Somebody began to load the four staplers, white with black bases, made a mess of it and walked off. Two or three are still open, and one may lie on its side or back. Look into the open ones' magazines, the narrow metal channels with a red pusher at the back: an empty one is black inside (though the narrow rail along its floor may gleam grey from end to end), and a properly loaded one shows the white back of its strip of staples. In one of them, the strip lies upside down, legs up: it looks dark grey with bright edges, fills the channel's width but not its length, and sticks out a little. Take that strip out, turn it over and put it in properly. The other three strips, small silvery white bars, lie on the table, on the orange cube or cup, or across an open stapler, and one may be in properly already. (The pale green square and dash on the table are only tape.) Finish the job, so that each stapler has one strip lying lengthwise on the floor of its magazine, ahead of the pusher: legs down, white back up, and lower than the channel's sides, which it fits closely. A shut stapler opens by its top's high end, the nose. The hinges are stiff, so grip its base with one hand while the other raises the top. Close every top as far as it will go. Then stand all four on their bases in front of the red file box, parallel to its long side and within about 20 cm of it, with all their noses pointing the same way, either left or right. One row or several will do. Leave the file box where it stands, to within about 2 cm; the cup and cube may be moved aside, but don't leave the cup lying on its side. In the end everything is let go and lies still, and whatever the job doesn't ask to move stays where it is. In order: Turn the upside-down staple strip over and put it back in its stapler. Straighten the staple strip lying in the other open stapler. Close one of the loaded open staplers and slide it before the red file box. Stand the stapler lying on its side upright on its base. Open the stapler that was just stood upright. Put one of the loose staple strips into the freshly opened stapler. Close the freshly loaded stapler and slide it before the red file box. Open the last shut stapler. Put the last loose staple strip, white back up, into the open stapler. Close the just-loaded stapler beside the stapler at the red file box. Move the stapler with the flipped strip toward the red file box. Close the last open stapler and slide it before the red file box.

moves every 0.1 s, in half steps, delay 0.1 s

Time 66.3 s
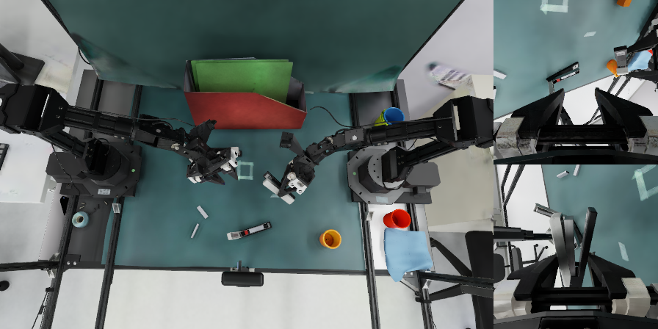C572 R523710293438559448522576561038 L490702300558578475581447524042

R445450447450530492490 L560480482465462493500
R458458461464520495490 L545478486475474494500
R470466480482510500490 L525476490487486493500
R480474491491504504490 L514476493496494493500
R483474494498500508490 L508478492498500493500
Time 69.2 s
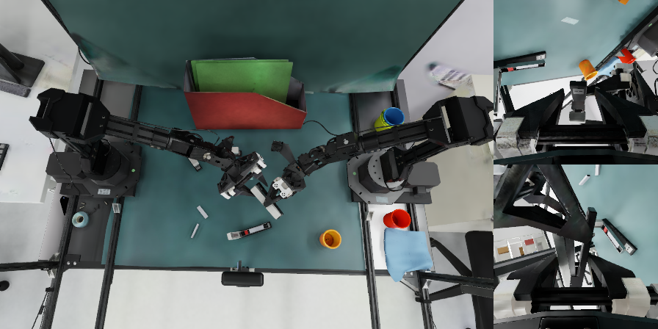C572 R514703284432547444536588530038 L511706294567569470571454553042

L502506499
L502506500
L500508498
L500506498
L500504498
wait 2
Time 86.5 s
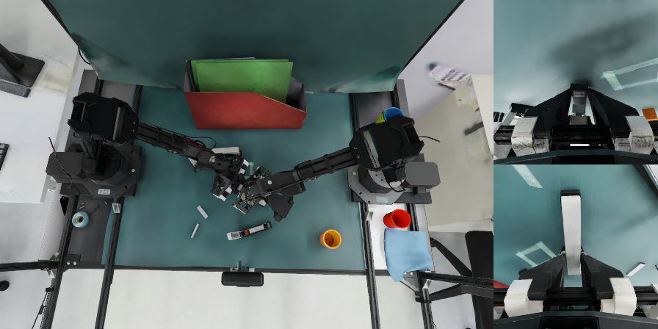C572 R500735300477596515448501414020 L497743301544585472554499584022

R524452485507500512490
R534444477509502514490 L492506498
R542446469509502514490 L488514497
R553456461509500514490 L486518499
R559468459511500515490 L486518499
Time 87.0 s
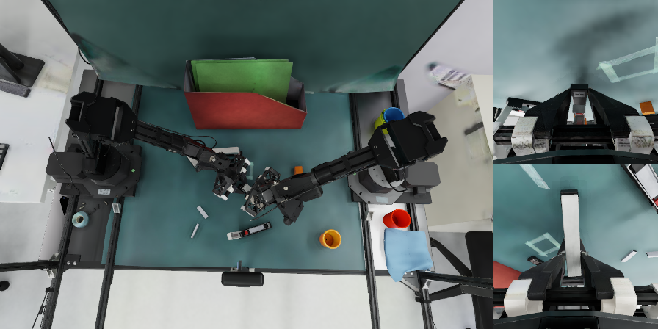C572 R505725297467592521448501415020 L499740301547584472553498585022

R562482457509500513490 L486518499
R561490459509498513490 L486518499
R549498467508498510490 L486518499
R537502474507498506490 L486518499
R523504481 L485518501
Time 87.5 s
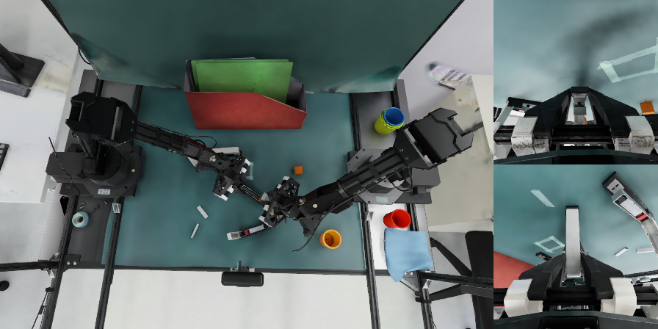C572 R516722291457586528447501415020 L499740301547584472553498585022

R514502485 L485518501
R509504488 L486518499
R509504488 L488518499
R509502490 L490514500
R509504490 L490514500
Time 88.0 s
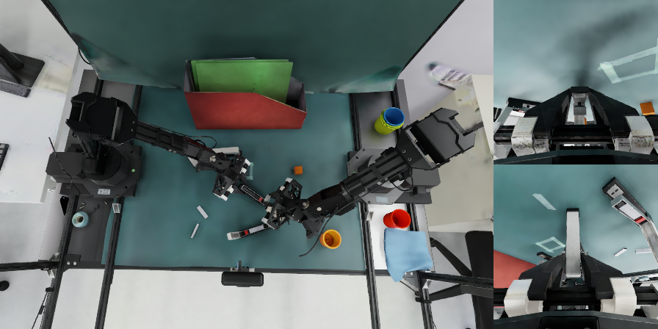C572 R517722290457586529447502415020 L499741301546584472553498585022

R507502489 L490512500
R506502491 L490512500
R504502493 L490512500
R501502494 L490510500
R501502496 L490510500
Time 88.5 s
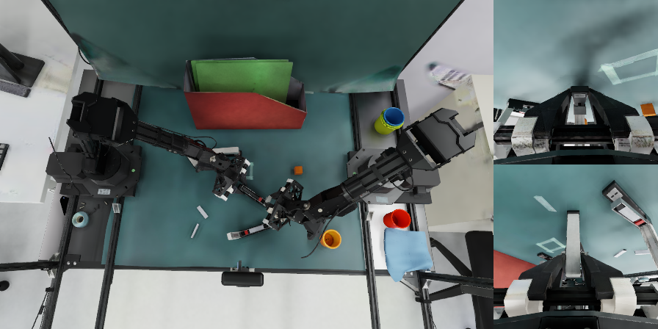C572 R518722290458586529447502415020 L498741301546584472554499584022

R501502496 L492508500
L493508502
L493508502
L493508502
L493506502
L495506503
L493506502
L495506503
L495506503
L497504503
L495506503
L497504503
L498504501
R500500502500500502518 L498506501500500500521
R500500502500500502518 L497504503500500500521
R500498502500500500515 L500502502500500500517
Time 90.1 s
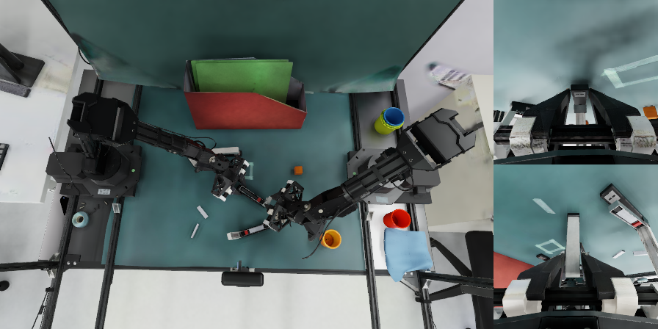C572 R518722288458586528448502414035 L496743300544585472555500584039

R496500509 L507494506
R496498509 L507494506
R496498509 L505496503
R496498507 L507494504
R497498503 L507496504
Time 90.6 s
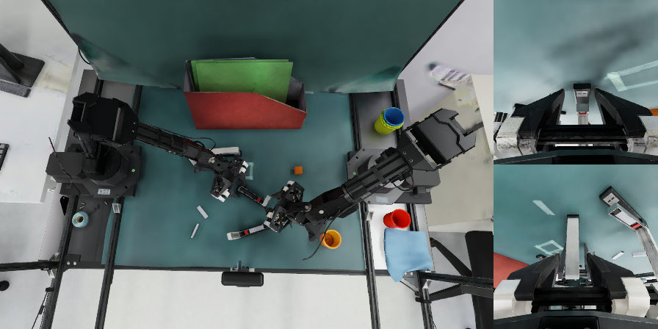C572 R518722289458586528448502415037 L496743300543585471555500583041

L505496503
R500494498 L503494505
R500490498 L503492505
R508476494 L496480509
R513462489497502503500 L489470512
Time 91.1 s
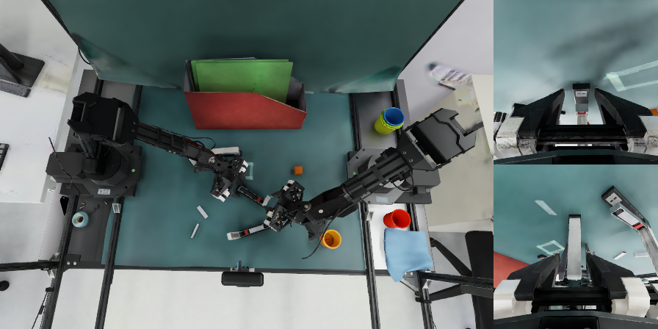C572 R519722289459587529447503415037 L496743301543586472555500584042

R523450489490514506500 L477456509500502502500
R531446491484526506500 L464450504501504506500
R539454501473546510500 L442454484502510517486
R543460510465560510500 L424466465506518524486
R549468520463570509500 L403480441520528536492
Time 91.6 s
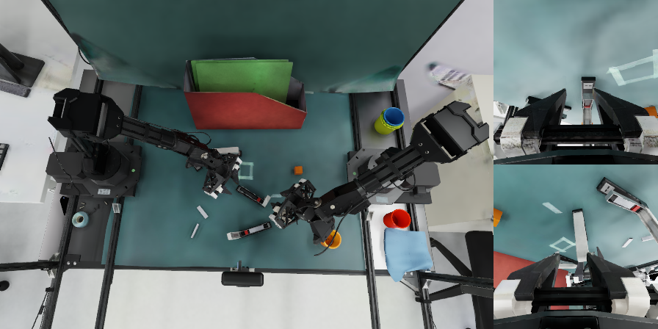C572 R525712289461588526427488432037 L486736300533590471557505582029

R551474527461578509500 L391488422530538544500
R553478529461580507500 L393494423540540540500
R553478529461580507500 L407490432546540530500
R552478531462582505500 L440486452539532516500
R552480531462584505500 L463486464531524508500
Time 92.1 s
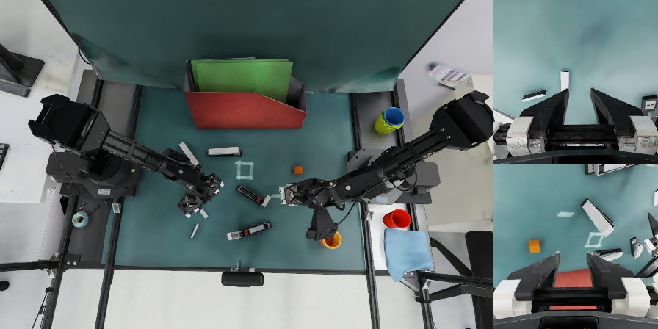C572 R536706296470593520405471493037 L462737286499600493574505567029

R551480529462584505500 L488486481516512500500
R551480527462584505500 L502488490507506498500
R551480527460586503500 L510488494
R551480527460588503500 L510488494
R551482527461588501500 L510490494
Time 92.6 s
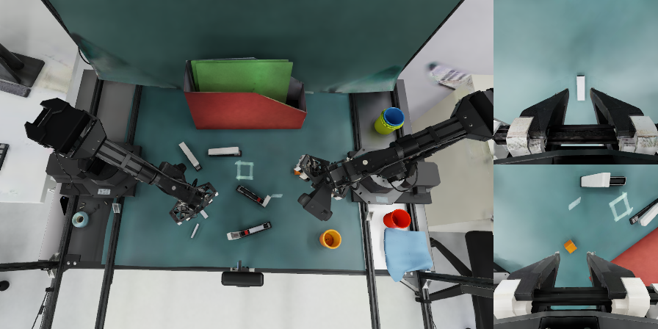C572 R545701302475596511422474556037 L459736285498600501577501563029

R550482524463588501500 L510490494
R546484523465582502500 L508492494
R542486521467578500500 L505494495
R531492516473558500500 L503496497
R520498511482540500500
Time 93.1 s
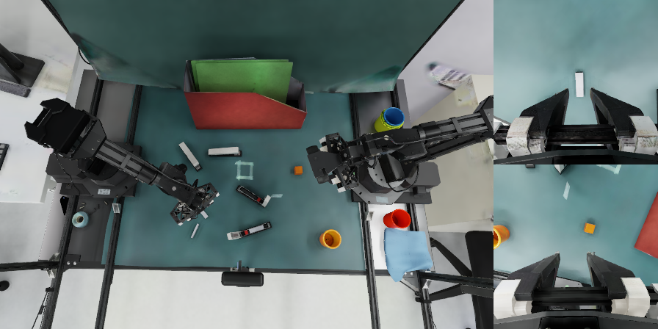C572 R555695308475597500473494596037 L460735284499600501578500563029

R510504502490522498500
R504506499495510497500
R503508497
R500508498
R498508500
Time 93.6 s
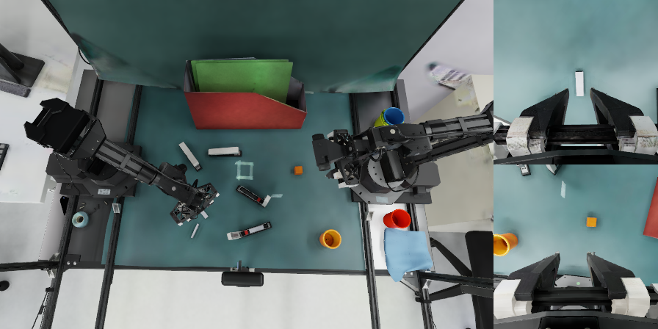C572 R557694309475597497486500599037 L460735284499600501578500563029

R500508498
R499508498
R499504498
R499502498
R500502500
hold
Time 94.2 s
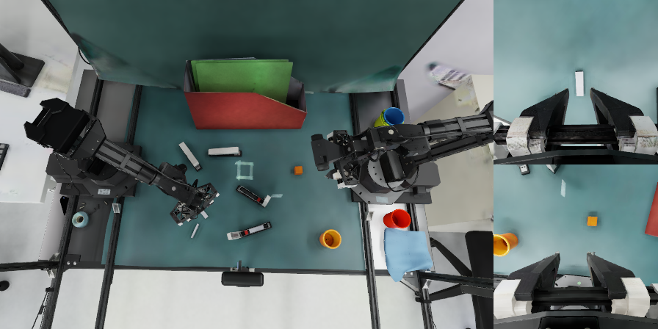C572 R557695309476597497487500599037 L460735284499600501578500563028

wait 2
L500508500
L500516502500498500500
L499532504
L495546505501496502500
L488548507503496505500
L486544509503498505500
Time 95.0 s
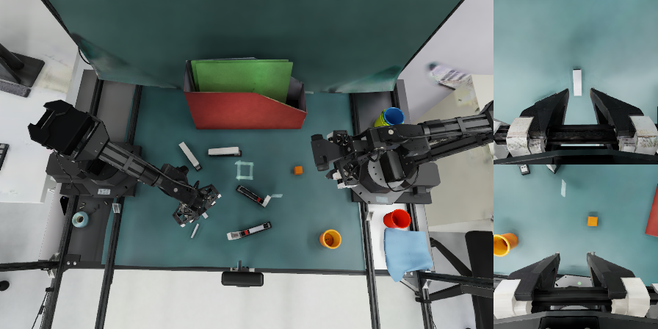C572 R557695309476597496487500599037 L462739283502600500576499564028

L486534509
L486528509
L486522509502500507500
L486518509502498507500
L486516507
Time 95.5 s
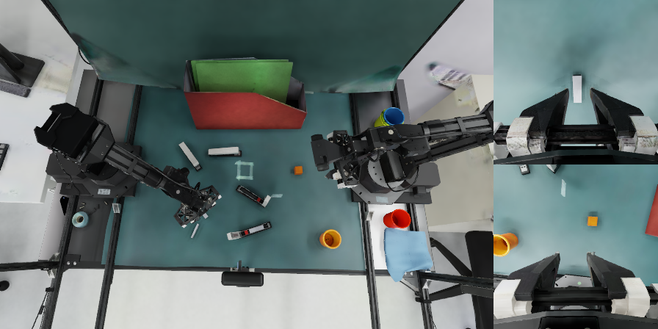C572 R557695309476597497487500599037 L462742283502600500576499564028

L488514507
L486514509
L488514507
L488510507
L493506504
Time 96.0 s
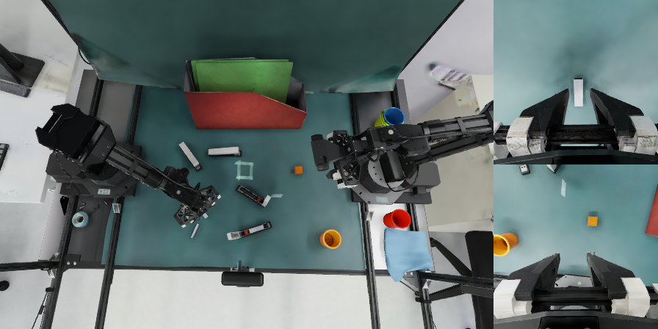C572 R557695309476597496487500599037 L461743284500600500576500565028

L497504503
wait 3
L500500502
L500504502
hold
hold
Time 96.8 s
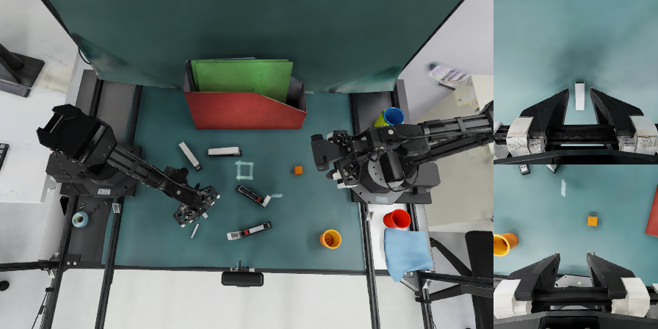C572 R557695309476597496487500599037 L460744284499600501576500565028

hold
hold
L500502502500500500472
L500502500500500500472
L500500500500500500485
L500500500500502500490
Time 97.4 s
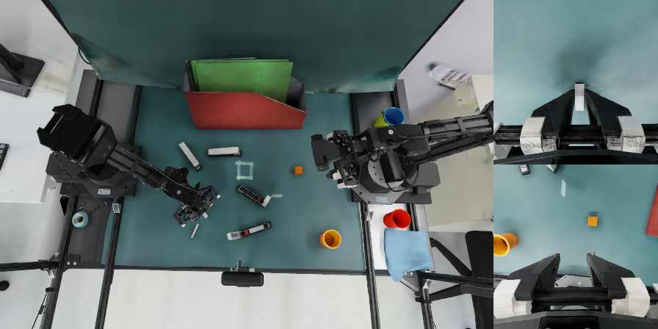C572 R557695309476597496487500599037 L460744284499600501576500565011

L498502500500502500490
L500500500500502500490
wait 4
L500490500
L500478500
L515460506502496500490
L535442510502492500490
L573434520501484502490
L601434533505478503490
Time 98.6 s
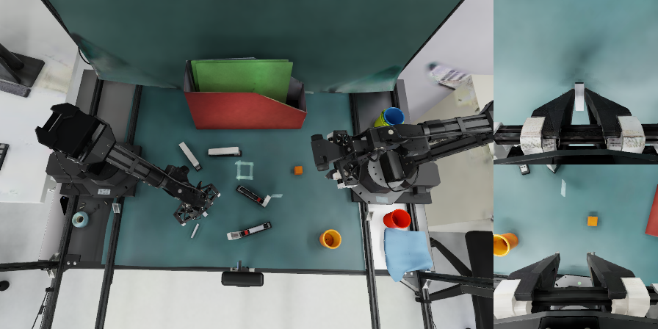C572 R557695309476597496487500599037 L462739286495600503575502566011

L619444543507474506490
L626448547507474506490
L628454548507474504490
L624456547507476504490
L607470534506480499490
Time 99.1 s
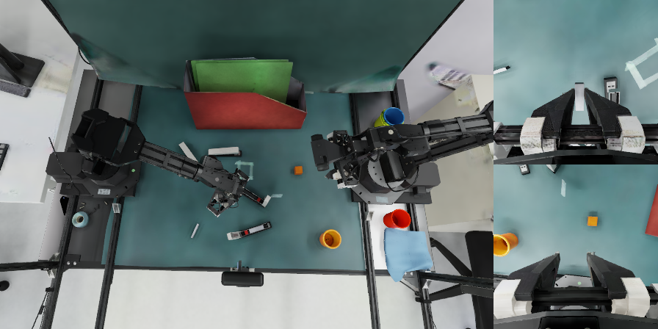C572 R557695309476597496487500599037 L488731295487599507561503580011

L589484524505484497490
L561496513503492495490
L540498504501496494490
L527492500499498494490
L520484501499498494490
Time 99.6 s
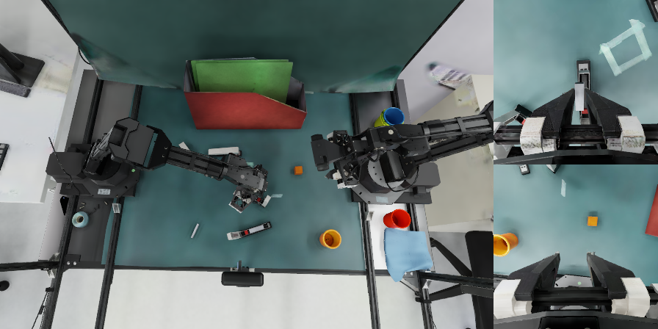C572 R557695309476597496487500599037 L499734298484598508556502583011

L516478502499498494490
L514476503499498494490
L514476503499498494490
L514478501499498494490
L512478501499498494490
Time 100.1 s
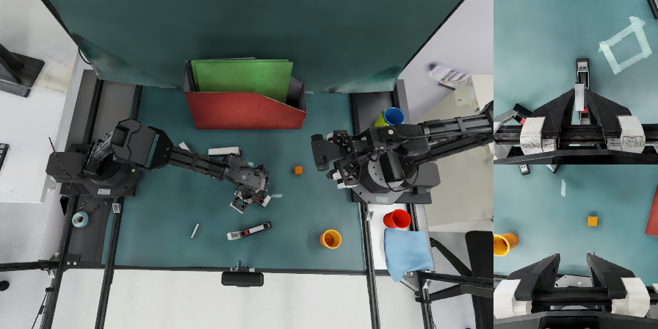C572 R557695309476597496487500599037 L500733298485599508556502583011

L508484502
L505488503
L504488501
L504488499
L502492500
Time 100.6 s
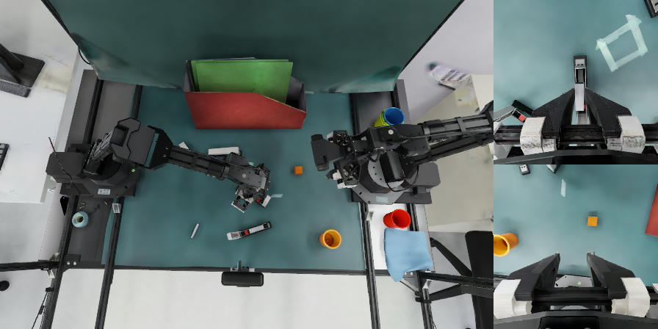C572 R557695309476597496487500599037 L501731298487599508555501583011

hold
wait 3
L500508502500498500490
L498516501
L497526505500496500490
L493534504500494502490
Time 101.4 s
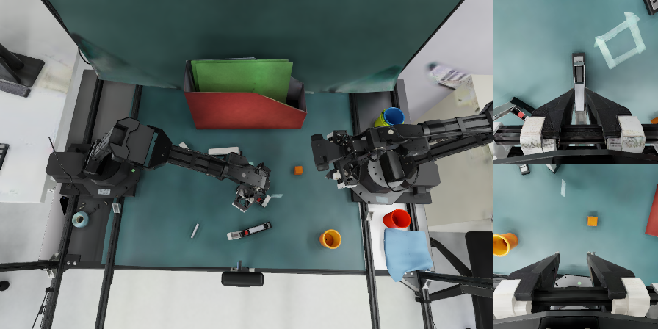C572 R557695309476597497487500599037 L502732298489599508554500584011

L491534504
L489530503
L487528501
L487526501
L489522502
